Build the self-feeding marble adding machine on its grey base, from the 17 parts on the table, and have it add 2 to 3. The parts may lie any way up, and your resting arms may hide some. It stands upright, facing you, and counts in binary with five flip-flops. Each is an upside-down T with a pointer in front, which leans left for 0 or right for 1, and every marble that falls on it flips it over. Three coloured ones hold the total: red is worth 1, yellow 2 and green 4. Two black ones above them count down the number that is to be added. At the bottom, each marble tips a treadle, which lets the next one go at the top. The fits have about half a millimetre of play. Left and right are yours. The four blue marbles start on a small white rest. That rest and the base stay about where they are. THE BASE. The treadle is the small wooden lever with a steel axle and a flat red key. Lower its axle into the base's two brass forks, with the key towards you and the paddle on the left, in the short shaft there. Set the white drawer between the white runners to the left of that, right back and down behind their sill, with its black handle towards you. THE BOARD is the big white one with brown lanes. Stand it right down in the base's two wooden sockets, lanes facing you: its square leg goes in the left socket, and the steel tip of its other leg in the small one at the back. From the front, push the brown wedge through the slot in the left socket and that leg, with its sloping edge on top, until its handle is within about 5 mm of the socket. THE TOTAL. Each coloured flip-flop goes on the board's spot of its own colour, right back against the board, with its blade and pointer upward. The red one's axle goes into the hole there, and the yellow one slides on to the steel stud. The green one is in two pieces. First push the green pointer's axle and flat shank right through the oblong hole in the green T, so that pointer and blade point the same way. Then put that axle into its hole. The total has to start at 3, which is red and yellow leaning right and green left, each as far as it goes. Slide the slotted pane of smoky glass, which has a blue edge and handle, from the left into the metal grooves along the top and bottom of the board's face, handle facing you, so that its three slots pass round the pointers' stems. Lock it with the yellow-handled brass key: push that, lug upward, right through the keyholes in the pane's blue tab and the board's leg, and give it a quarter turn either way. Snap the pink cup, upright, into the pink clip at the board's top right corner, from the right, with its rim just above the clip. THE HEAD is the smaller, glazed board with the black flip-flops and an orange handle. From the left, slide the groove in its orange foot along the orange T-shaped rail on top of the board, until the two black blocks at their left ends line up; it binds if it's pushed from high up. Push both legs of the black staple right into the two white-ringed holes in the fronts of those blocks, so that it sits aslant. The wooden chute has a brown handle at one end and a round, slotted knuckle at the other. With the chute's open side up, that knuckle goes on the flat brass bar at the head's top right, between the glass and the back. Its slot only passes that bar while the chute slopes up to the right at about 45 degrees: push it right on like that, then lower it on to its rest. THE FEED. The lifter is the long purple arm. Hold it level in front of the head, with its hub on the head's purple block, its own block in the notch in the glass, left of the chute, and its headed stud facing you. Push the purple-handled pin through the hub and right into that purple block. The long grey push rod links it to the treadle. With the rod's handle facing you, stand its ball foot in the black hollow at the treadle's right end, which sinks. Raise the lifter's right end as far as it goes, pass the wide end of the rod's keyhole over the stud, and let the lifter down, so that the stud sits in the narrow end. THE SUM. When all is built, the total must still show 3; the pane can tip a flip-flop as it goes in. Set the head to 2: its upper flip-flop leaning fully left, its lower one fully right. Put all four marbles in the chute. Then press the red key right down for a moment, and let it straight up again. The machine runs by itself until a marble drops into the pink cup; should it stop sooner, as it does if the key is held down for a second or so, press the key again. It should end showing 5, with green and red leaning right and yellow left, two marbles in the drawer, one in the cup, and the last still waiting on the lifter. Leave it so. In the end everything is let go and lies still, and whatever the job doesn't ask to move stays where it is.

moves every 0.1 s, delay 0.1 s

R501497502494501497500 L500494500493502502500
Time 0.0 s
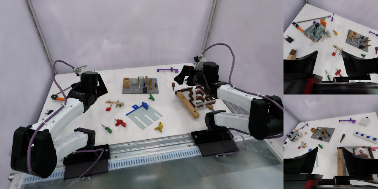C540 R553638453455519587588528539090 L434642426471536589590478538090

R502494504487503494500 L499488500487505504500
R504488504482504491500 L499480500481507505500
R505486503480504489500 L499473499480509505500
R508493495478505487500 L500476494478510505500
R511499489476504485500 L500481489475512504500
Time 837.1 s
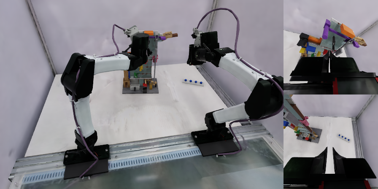C540 R559615463480538590598501521000 L496603470496508600588453507000

R483463525514511510500 L468495481496503507500
R482464522514511511500 L469502482495503508500
R479466519513512512500 L469507481493503509500
R468463519514511514500 L461512478492503511500
R477469516511509512500 L467503482494502508500
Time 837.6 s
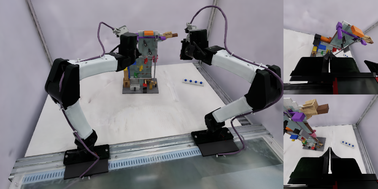C540 R546608469483525595598508516000 L483606463496515599591460510000

R479470514511510513500 L467500480495502507500
R477470510512511515500 L467503480494503508500
R467467509513511517500 L461511476492503510500
R474473507510509514500 L469507481494502508500
R478474506509510515500 L470505480494502508500
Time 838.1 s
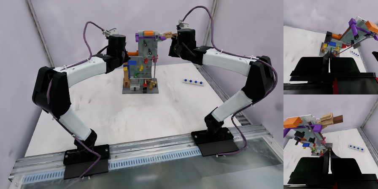C540 R533603471485515598598518512000 L469608456494522597594468513000

R478473502509510517500 L470507480494503508500
R468472499510510519500 L461513477492503510500
R475478499507507515500 L469508481494502508500
R478481498506508516500 L471506480494503508500
R480481495506509517500 L472507479493504508500
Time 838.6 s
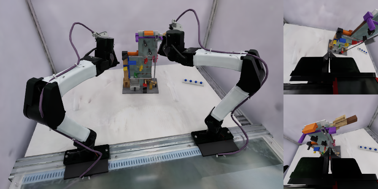C540 R522599470488506599595530509000 L458611451492527596596475515000

R472480491507509520500 L464513476491504510500
R468484488506507519500 L458513473491503510500
R473488489504508518500 L461512472491504510500
R478488489504508518500 L464513472491505510500
R483495501503507514500 L466514471490506510500
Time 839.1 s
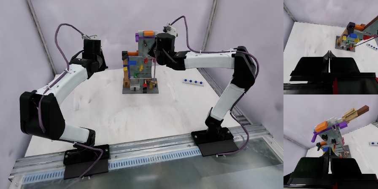C540 R509597464493499600588548507000 L442615442488536593597485518000

R486504513502505510500 L467516470490507509500
R490511521501504506500 L472514472491507508500
R491517524500503503500 L476508475493506507500
R492520524 L479502478495506507500
R492521522500501501500 L488499485497506505500
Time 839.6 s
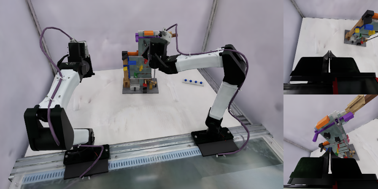C540 R505602467497498600585553504000 L429619434485543589598494519000

R491523520 L495497490499506504500
R491513520501499501500 L503496495500506503500
R492504520501499502500 L505496497501505502500
R494499517 L503495498501504502500
R496497516 L502495498501503501500
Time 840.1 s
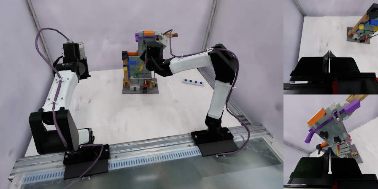C540 R502608474498497600584554503000 L426620431486545588598497517000

R496495515500499501500 L502495498
R497498516 L502496499
R497500515499499499500 L501496500
R498501514 L499496500
R499501513499499498500 L499496500
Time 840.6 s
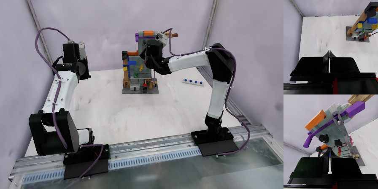C540 R502607478498497600584555503000 L427619431488545588599498514000

R500500514 L500496501
R500501512499500497500 L500496501
R499501510 L499496501
R498501507 L499496501
R497501506 L499497501
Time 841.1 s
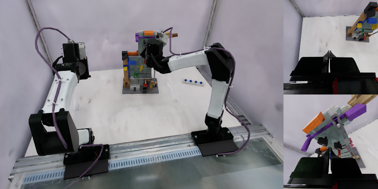C540 R503607480499496600583555503000 L427619431489545589599498514000

R498501506
R498501506
R499502505499499497500
R500504503499500497500
R500504501
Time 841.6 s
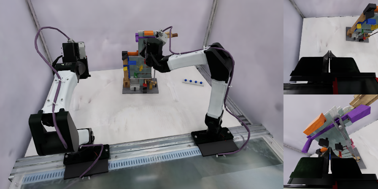C540 R502606481498497600584555503000 L427618431489544589599498514000

R499503500
hold
hold
R500498499
R500498499
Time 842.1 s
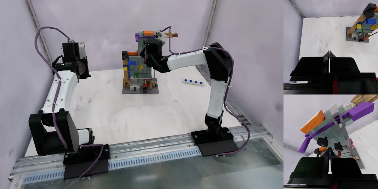C540 R502608482498497600585552503000 L427619431489545589599498514000

hold
hold
R501498500
R501498500
R501498500
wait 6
R506497499500499501500
R511496499501499502500
R512495498
R514495497
R514494497501499503500
R510496496501498502500
R510500497
R509503497500498501500
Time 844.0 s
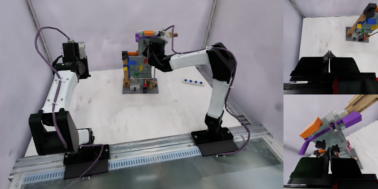C540 R506606482499497600585553503000 L427619431489545589599498514000

R510505498499499500500
R511504498
R510502497
R508502496
R505501496
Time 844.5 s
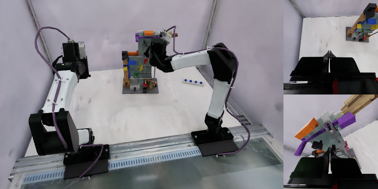C540 R508607483500497600585553502000 L427619431489545589599498514000

R504501496
R504501497
R503501497
R502500499
hold
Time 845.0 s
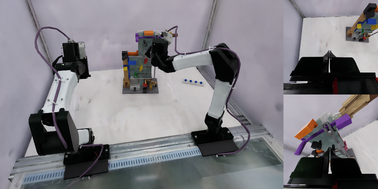C540 R509607482499497600585553503000 L427619431489545589599498514000

R499502500
R500502500
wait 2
R492502500499501498500
R485503499
R488501493
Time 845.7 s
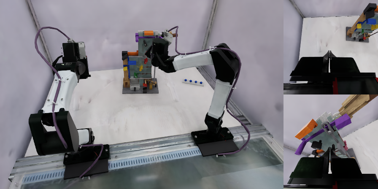C540 R509607482498497600584553503000 L427619431489545589599498514000

R491500489500501499500
R497500486
R500500489
R502500489
R502499489
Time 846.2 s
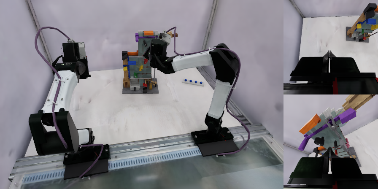C540 R507607479497498600585553504000 L427619431489545589599498514000

R500499487
R500499490
R499499490
R500499490
R499500489500501500500
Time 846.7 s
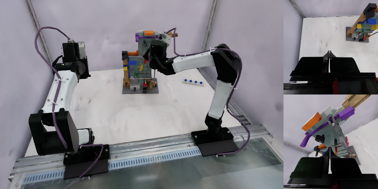C540 R506608476497498600585553503000 L427618431489545589599498514000

R499498491
R500497494
R501497496
R501498496
R501498496
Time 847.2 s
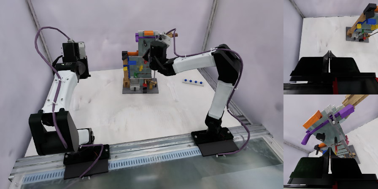C540 R506608474497498600585553504000 L427618431489545589599498514000

R501498497
R501499498
hold
hold
hold
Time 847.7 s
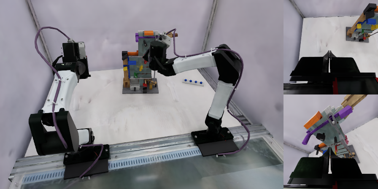C540 R506608473498498600585553503000 L427618431489545589599498514000

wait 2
R505502488500500497500 L509504512503504499500
R510504476499500495500 L517508524506507498500
R515504468499501494500 L523512531507510497500
R523504469499502493528 L530518535508512496536
R530510473498503490528 L533516536510513495536
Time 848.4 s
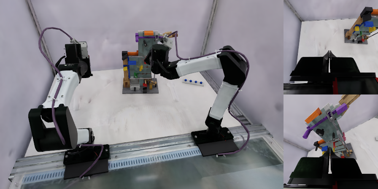C540 R509608464496498600586551504004 L430621438494541591600497508006

R533518477497503487524 L534511535512514496529
R532525494495502483500 L536509532514514496500
R530530510493501481500 L538507529515515496500
R528533522492501479500 L539507526515515495500
R523537526491500479500 L543507522515516495500
